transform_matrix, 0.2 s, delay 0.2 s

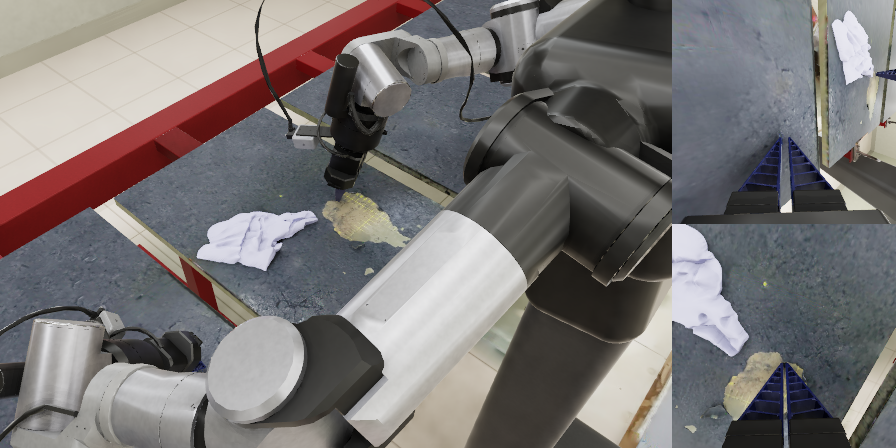R 413 15 12, 25 10 -96, 40 -91 0, 6. L 324 430 19, 21 -55 -81, -8 -84 54, 12. Camera -90 595 745, 45 -52 -73, -75 -66 0
right matrix: 0.881 0.404 0.246 0.413 0.390 -0.915 0.105 0.015 0.267 0.003 -0.964 0.012; gripper: 0.006
left matrix: 0.974 -0.084 0.209 0.324 0.045 -0.836 -0.547 0.430 0.221 0.543 -0.810 0.019; gripper: 0.012

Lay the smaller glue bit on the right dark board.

right matrix: 0.882 0.402 0.244 0.407 0.389 -0.915 0.103 -0.021 0.265 0.004 -0.964 0.045; gripper: 0.000
left matrix: 0.950 -0.191 0.246 0.311 -0.028 -0.839 -0.543 0.411 0.310 0.509 -0.803 0.047
